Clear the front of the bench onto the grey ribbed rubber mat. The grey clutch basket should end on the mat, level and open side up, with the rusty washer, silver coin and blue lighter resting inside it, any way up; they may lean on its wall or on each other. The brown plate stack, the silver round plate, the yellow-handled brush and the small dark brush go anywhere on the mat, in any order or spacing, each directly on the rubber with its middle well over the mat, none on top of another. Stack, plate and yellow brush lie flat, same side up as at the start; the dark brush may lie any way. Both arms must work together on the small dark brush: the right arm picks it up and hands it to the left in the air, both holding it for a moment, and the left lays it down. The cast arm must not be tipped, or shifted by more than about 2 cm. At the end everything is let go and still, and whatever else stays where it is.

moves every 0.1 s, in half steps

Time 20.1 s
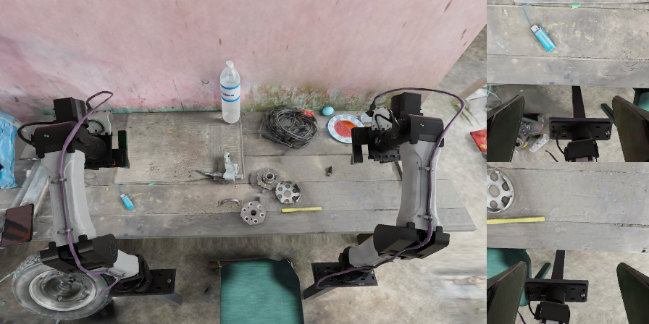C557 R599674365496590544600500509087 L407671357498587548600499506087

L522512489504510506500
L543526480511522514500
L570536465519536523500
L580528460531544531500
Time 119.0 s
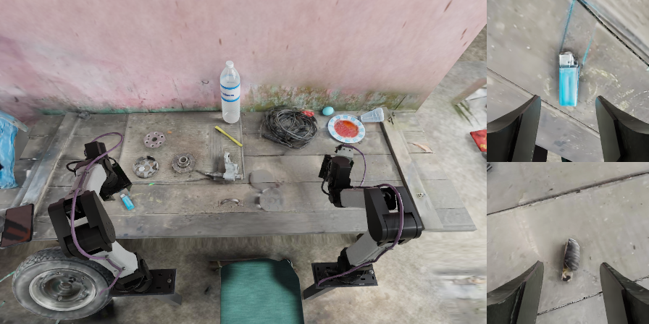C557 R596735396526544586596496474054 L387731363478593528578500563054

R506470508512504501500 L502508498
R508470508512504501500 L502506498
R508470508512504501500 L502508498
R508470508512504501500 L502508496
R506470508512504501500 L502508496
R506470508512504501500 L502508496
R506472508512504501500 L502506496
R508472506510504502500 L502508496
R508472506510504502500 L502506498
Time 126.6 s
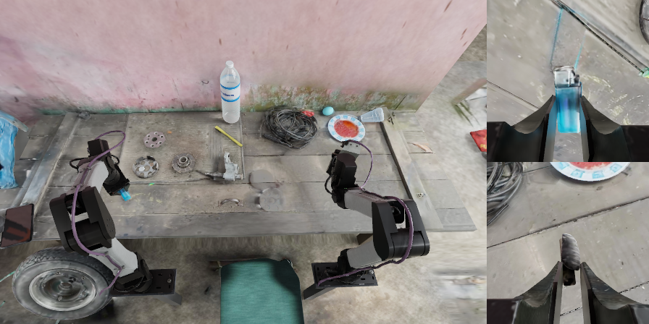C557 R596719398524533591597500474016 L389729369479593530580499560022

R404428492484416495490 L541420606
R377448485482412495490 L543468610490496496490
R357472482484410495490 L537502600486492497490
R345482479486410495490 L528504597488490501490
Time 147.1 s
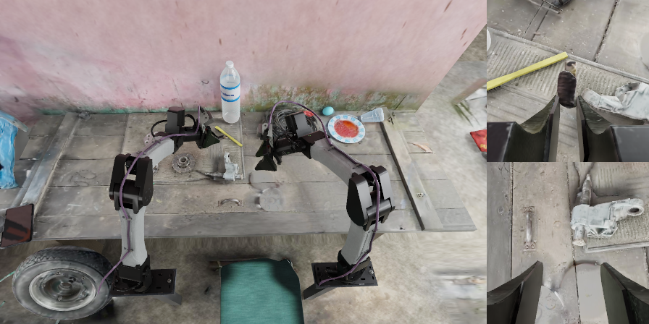C557 R515706384411546500504507600055 L479718420586533539541499409016

R547490524513520483500 L491594564500450502490
R535490524513516485500 L486584543502458502490
R531490523513516487500 L483580531500464502490
R529488523514514489500 L485566525502472502490
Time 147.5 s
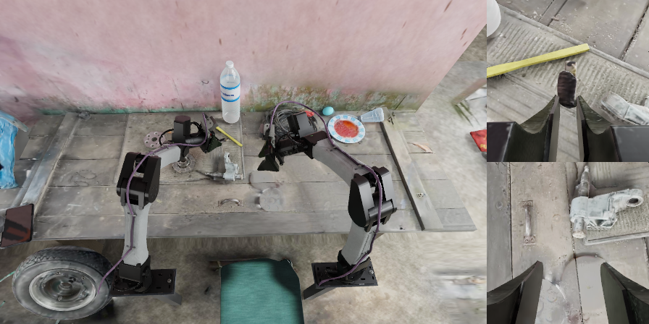C557 R517707383412548501505508600055 L480730425580533549552500415016

R529486525516514489500 L485558519500478502490
R529484525516514489500 L487550515500480502490
R527484525516514489500 L486550511498482502490
R527484525516514489500 L486550509498484502490
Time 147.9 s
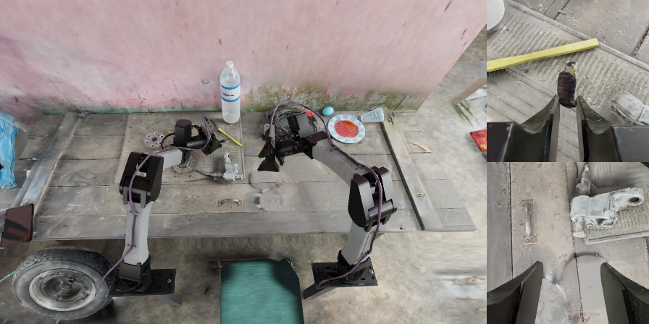C557 R517707383412548501505508600055 L479734426579532552555502416016

R527484525516514489500 L488552507496484502490
R527484525516514489500 L488550505496486502490
R527482525516514489500 L486546505496486502490
R525484523514512491500 L486538505496486502490
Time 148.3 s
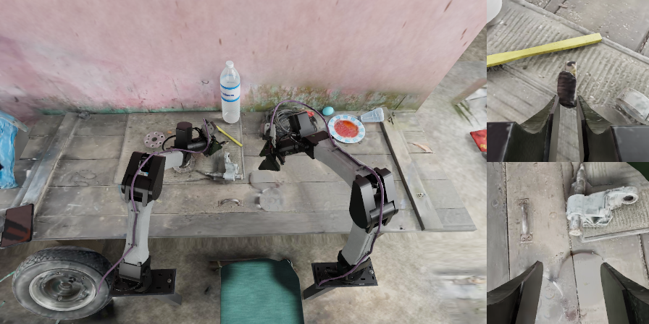C557 R518705384413549504507505600055 L479737427579532553555502416016

R521492519510510494500 L486534503496486502490
R517502517506510494500 L488532503494486502490
R515504515506508494500 L486532501494486502490
R515502515506508494500 L486532501494486502490
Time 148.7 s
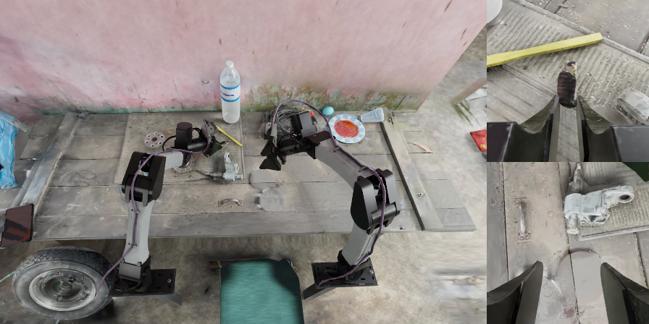C557 R519705384413549505508504600055 L479737427579532553555502416016

R513500517506508494500 L486532501494486502490
R513500517506508494500 L486532501494486502490
R513500517506508494500 L486532501494486502490
R513500517506508494500 L486532501492486502490
R513500517506508494500 L486532501492486502490
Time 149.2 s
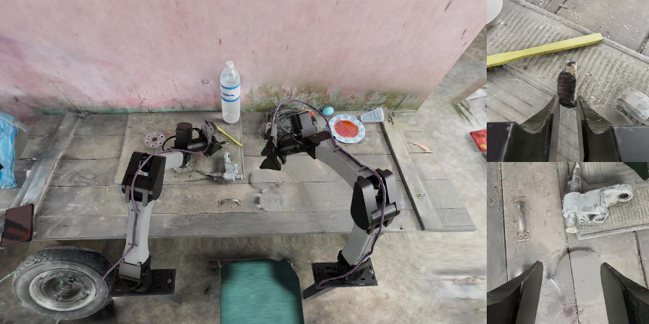C557 R519705385414550506509503600055 L479737427579531553555503416016

R511498514506506496500 L486532501492486502490
R508496510504504496500 L486532501492486502490
R504494506 L486532501492486502490
R502492504 L486532501492486502490
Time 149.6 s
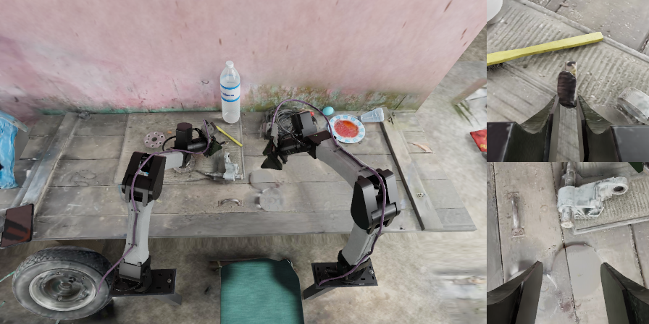C557 R521706386415552508511502599055 L479738427579532553555502417016

R500490504 L488528503494488502490
R500490504 L492520502496490502490
R498490506 L496508504500494502490
R498488506 L496504502
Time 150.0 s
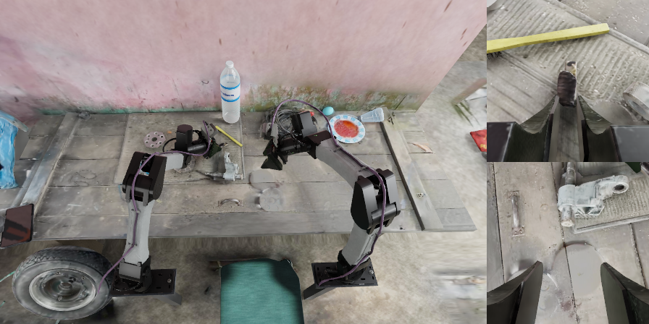C557 R521706386415552508511503599055 L478741427576533555559500419016

R498488506 L498504502
R498488504 L498504500
R498488506 L498504500
R498488506 L498504500
R498488506 L498504500
R498488506 L498504500
R498488506 L498504500
R498488506 L498504500500498500520
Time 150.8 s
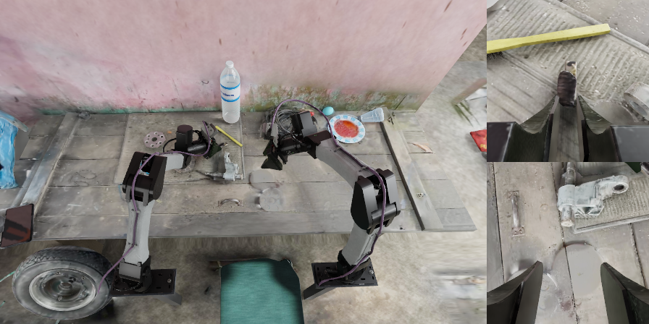C557 R521706386415552508511502599055 L478741427576533556559501419017

R498490504 L498504500498498500520
R498492502 L498504500498498500517
R500496502 L502506496
R500496502 L502506496
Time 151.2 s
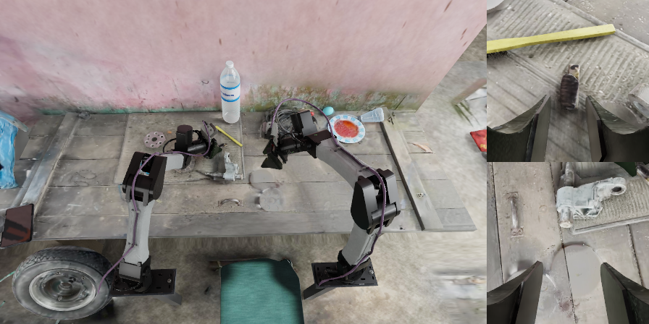C557 R521706386415552509511502599055 L477741428575533558561502420035

R500496502 L502506494
R500496500 L502504494
R500496500 L502502494
R498496500 L502502494
R498496500 L498478490
R500496500 L493454486
R500496500 L481424477496502500507
R498496500 L467394467496502500507
R498496500 L456362462500502500516
R498496500 L446344462506504498512
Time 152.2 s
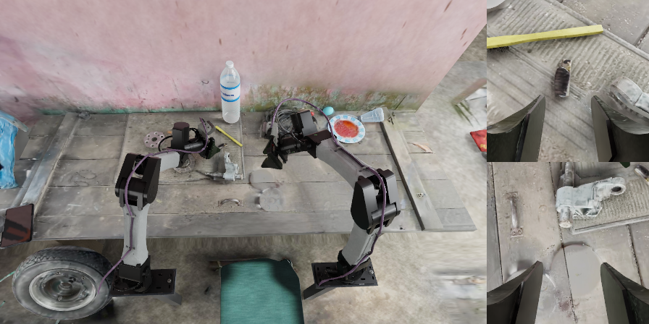C557 R521706386415552509511502599055 L474731423574536557562499421049

R500496500 L444356460506504498511
L452378454504508498500
R498496500 L466406453500510498500
R498496500 L476422455498512498500
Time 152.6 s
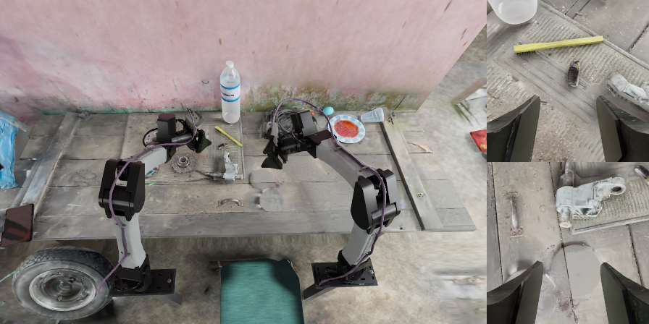C557 R521706386415552509511502599055 L466716420572535560563501423056

R498496500 L486466463500512498500
R500496500 L493502470502510498500
L497504476502510498500
L501482488508510498500
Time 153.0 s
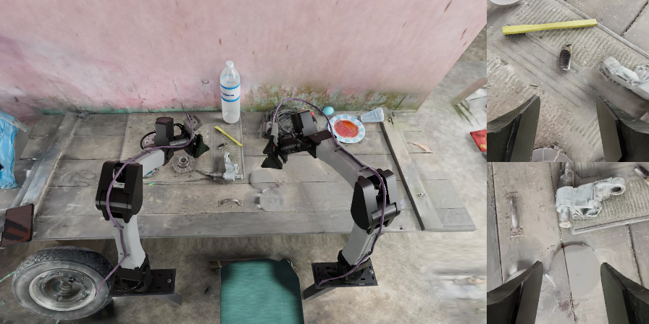C557 R521705386415552509511502599055 L465720416572538557563497422056

L502462500512510495500
L502462500512510495500
L502464500512510495500
L502464500512508495500
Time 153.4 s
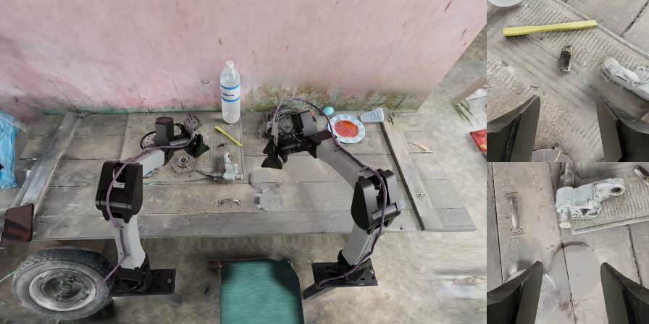C557 R521705386415552509511501599055 L465720416573538558563498422056

L502464500510508496500
L500466498510508498500
L500468498510508498500
L500468498510508498500
